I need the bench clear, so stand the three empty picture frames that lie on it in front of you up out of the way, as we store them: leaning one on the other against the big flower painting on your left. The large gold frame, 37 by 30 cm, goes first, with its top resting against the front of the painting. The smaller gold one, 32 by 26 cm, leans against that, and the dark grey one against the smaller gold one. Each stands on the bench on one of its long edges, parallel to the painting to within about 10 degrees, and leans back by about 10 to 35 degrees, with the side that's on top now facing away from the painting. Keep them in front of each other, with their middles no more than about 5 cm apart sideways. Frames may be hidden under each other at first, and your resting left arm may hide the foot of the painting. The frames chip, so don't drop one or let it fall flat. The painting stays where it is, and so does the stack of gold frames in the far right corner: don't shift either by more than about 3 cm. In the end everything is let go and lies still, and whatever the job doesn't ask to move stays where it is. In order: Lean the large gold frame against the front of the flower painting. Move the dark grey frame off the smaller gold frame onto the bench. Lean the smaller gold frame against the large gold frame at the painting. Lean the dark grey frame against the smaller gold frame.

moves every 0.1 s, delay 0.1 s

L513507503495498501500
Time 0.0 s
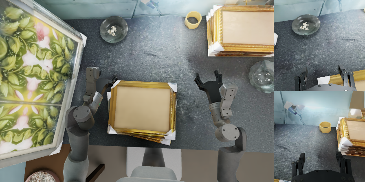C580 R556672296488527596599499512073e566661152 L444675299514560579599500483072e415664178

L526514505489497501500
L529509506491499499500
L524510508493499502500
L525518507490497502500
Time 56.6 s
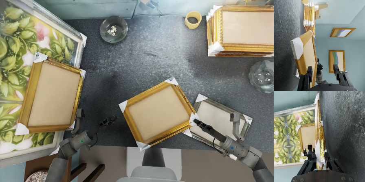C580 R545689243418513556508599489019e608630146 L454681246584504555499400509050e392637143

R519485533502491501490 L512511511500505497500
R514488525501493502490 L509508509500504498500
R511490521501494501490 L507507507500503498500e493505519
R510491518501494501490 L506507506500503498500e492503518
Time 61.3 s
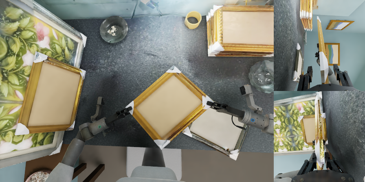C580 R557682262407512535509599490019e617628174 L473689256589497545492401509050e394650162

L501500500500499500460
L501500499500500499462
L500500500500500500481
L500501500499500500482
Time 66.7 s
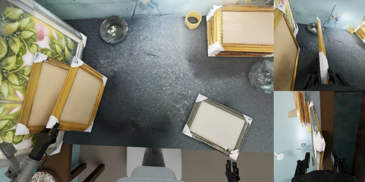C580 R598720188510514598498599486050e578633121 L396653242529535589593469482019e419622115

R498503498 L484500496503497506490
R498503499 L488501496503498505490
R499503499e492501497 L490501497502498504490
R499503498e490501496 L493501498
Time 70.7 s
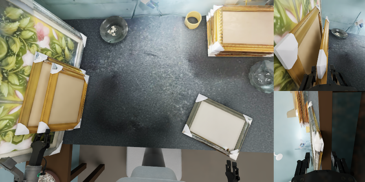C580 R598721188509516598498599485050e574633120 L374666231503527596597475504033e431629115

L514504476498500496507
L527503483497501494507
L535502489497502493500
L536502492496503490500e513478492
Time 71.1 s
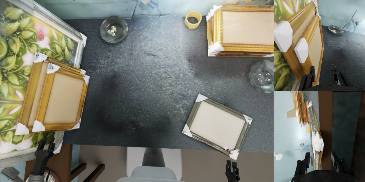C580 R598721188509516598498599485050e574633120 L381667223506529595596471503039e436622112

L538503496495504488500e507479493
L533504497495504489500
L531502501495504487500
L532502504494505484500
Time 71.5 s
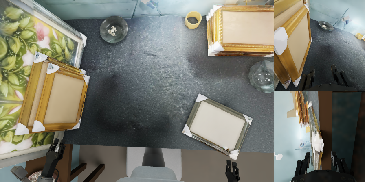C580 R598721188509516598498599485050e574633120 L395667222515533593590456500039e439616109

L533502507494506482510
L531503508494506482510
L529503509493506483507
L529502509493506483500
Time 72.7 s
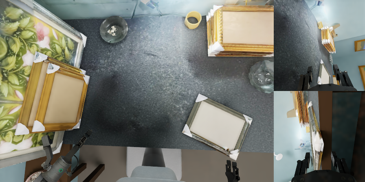C580 R598721188509516598498599485050e574633120 L430668232560525576535406504049e422625115

L519502505497504489500e471492506
L512505499497503495500
L509504500497502495500
L509502501497502494500e484495505
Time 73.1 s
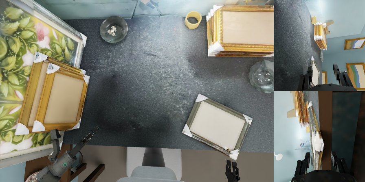C580 R598721188509516598498599485050e574633120 L436668235566520572522403506049e414624118

L510502501497503494500e480493505
L509504499497503496500
L507503500498502497500
L507502501498501496500
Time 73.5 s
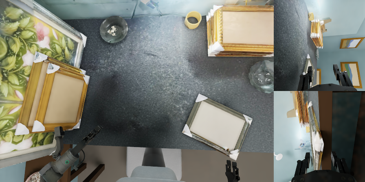C580 R598721188509516598498599485050e574633120 L439668236569516570515402508049e409623120

L507502501498501496500e487495505
L507502500498502496500e484492505
L505503497498502498500
L502502498
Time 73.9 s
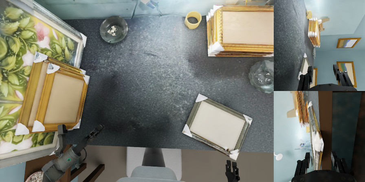C580 R598721188509516598498599485050e574633120 L442668237571514569511401509049e405623121

L500502498
L501502498
L501501498
L501501498
L500501498
L500501498
L501501498
L501501498
L501501498
L501501498
L501501498
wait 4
R502500510
R505501520
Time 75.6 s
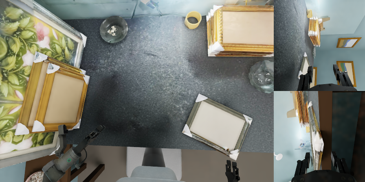C580 R598721188509516598498599484050e574633120 L442668236571515569511401510049e405622121

R507499526
R506498527501501499500
R504498517501501500460e494503500
R502498507501501500460e493502499 Le495496501
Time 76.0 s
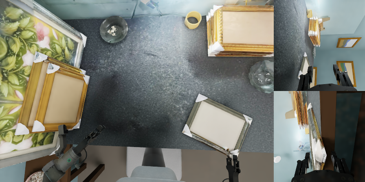C580 R600722197509516598499599484044e575634121 L442668236571515568511401510049e405622121

R502499501500501500462 Le495496501
R501499501500501500477
R501500500500501500477
R501500500500500500477
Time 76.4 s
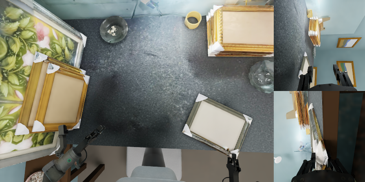C580 R600721198510516598498599484024e574634120 L442669236571515568511401510049e404621122

R501486504501500500490
R501471507502500500490
R501471507
R499472508502499499480
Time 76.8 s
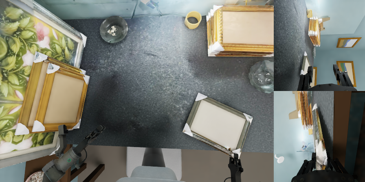C580 R600714200510514598498599486021e574629117 L442669236571515568511401510049e404621122

R497468511502498499481e494481488
R497471511502498500481e493484489
R493473516503494500490
R485476522502489501490
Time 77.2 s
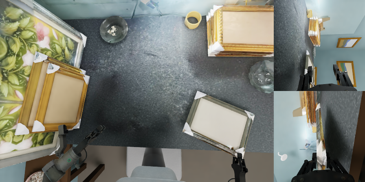C580 R599705204506513599499599487020e574623114 L442669236571515568511401510049e404621122

R486479521502489501490
R484483522502488500490
R479486525501484500490
R485488519501489501490
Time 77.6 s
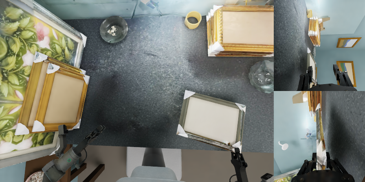C580 R592699212489513599501599487020e579620115 L442669236571515568511401510049e404621122

R486488519501489501490e510501505
R481487523501485501490e514502509
R487487521502489500490
R487487521502489501490 L511508504500504498500
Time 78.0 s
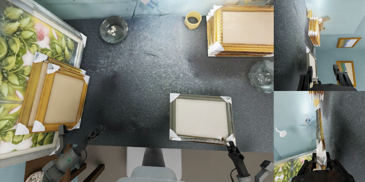C580 R585695220470513594503599487020e587619118 L442669236571515568511401510049e403622123

R480488523501485501490 L522516508500509495500
R485488520502489501490 L516512507500507496500e482513519
R486488520502489501490 L516513507500507496500e483512521
R481487524501485501490 L523518508499509495500
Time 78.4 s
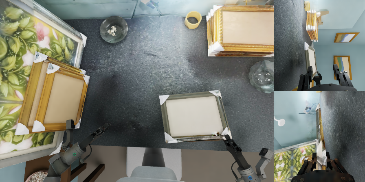C580 R579693226456513589504599487020e593620122 L448673238578511562506401509049e399627128

R485487520502489501490 L517513506500506497500
R485487519501489501490 L516512506500506497500
R480488523500485502490 L522517508500509496500
R485487520502489501490 L516512507500507497500e488513525
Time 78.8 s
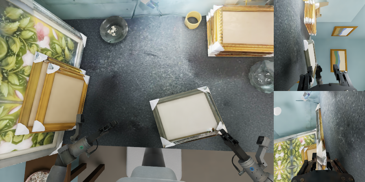C580 R572690233440514579506599487020e600621129 L456678240584507553502400509049e395633137

R487488519502491501490 L514510507500506497500e489511525
R485490518500489501490 L517514506499507497500
R485486521502488502490 L518514507500507496500
R492491513502494501490e504508512 L509507505500504498500
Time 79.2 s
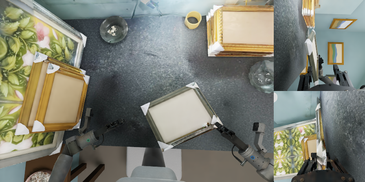C580 R566686240428514568507599488020e606623137 L463683243589502545498400510049e392639147

R493492510501495501490e502507508 L507506504500503498500e495504514
R492492510501495502490 L508507503500503498500e494504516
R492491512502495502490 L508508503500503499500
R493493510501496501490 L507506503500503499500
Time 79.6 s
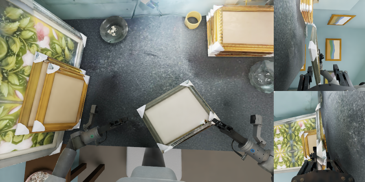C580 R563685244423513562508599489020e608625142 L467686244591499540495401510049e391643153

R494493508501496501490 L506505503
R495493508501496501490 L505504503500502499500
R495493508501497502490 L505505502499502499500e496501512
R495493508501497502490 L505505502499502499500e495501513
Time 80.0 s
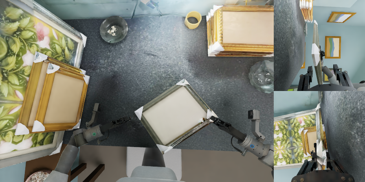C580 R561684247419513557508599489020e610626145 L469687245593498538494401510049e392645156

R496494506 L504505501
R498494504 L502502501
R499496502
R499496502
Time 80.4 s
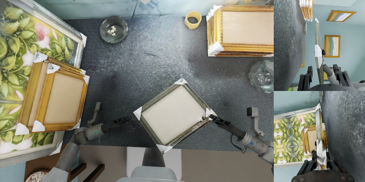C580 R560683248418513555508599489020e610627147 L470688245593498536493401511049e391645159

R499496502
R500495502
R500495501
R500495501
R499495502
R499495502
R499495502
R499495502
R499495502
R499495502
R500496502
R500497501
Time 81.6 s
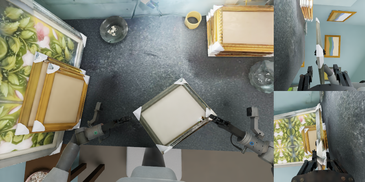C580 R560683248418512556508599490020e610627147 L470688245593498536494401511049e391645159

hold
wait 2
L509500504
L517500506
L520498506501500499500
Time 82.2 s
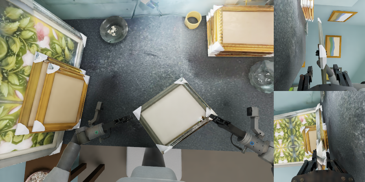C580 R560682248418512556507599490020e610627147 L473689246593499536494401511049e392646159

L512498504
L509498503
L509499503e499502506
L510498504e499502507
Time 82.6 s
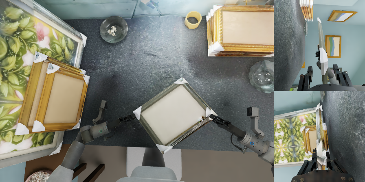C580 R560682248418511556507599490020e610627147 L477689248593498536494401510049e394649160

L509499502
L508498502
L508498503
L508498503
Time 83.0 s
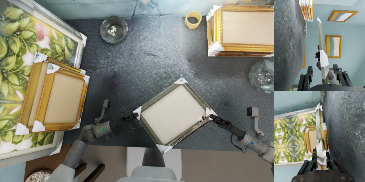C580 R560682248418511556507599490020e610627147 L481689249593498536494401510049e394650161

L506499502
L503499501501500499460
L501499501501500499460
L500500500500500500462
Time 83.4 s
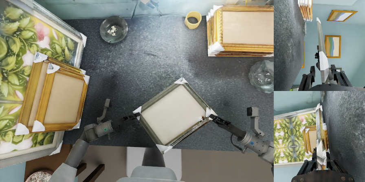C580 R560682248418511556507599490020e610627147 L482688249593497536493401509019e395651162

L500500500500500500481
L500500500500500500481
L500500500500500500481
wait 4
R500500500500499500531
R500500500500499500531
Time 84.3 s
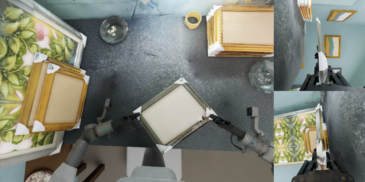C580 R560682248418511556507599490022e610627147 L483688249593497536493401509020e395651162

R500502500500500499526
R501504499499500498508 L500498500
R501505499 L500498500
R501505499
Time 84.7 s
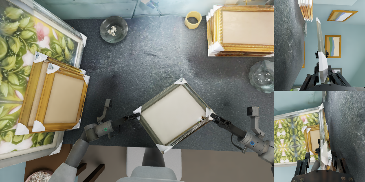C580 R560681249418510556506599491050e610627147 L482689249593498536494401510020e395651162

R501505499
R501505499
R512504492499505498500
R523501485499510499500
R525501482499512500500 L488490501503498505490
